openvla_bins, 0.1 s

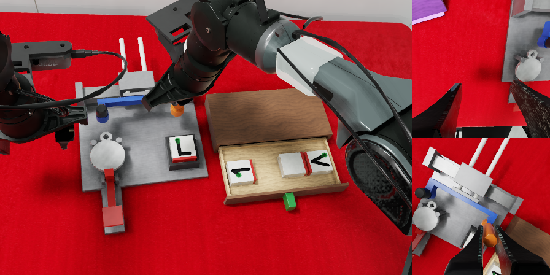R -44 -71 705, -30 27 92, 75 -52 40, 17. L -251 7 635, -14 41 90, 98 -10 20, 74. Camera 690, 13 -48 -87

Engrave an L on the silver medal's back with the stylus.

128 128 127 128 128 128 9 128 128 128 128 128 128 190
